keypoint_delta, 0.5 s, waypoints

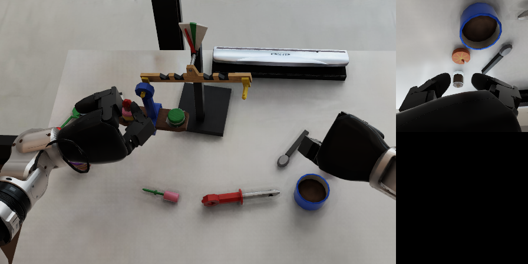R 195 643 330, 14 87 48, -96 0 28, 31, tips -13 58 126, -14 97 123, -48 37 56. L -132 585 390, 26 38 89, 96 -2 -28, 13, tips 20 76 120, 24 96 125, 51 42 48. Camera 708, -3 87 50, 100 4 0

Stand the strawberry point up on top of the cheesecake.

R500500500505499498495499501t500501500i500499500 L498510505496499502505498499t500500500i500500500m500500500
